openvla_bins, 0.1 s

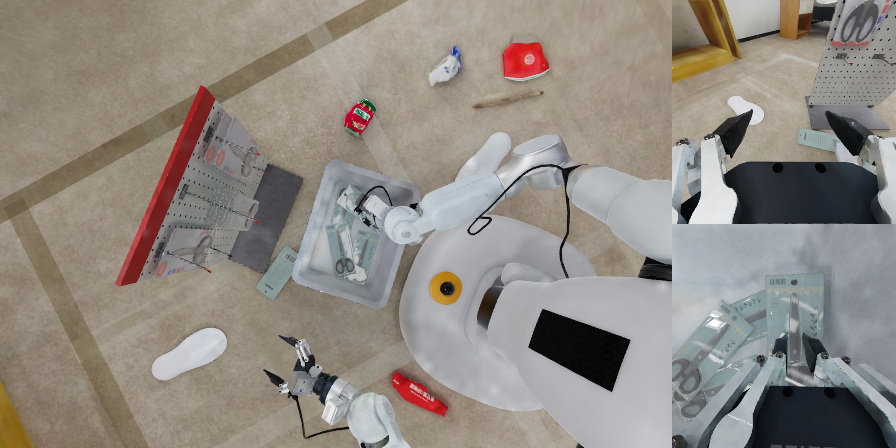R 92 -58 1128, -28 -21 94, 61 -79 0, 19. L -168 338 861, -84 -32 44, 37 -93 4, 95. Camera 1184, 0 -4 -100

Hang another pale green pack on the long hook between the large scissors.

127 128 126 128 127 128 15 128 128 128 128 128 128 254
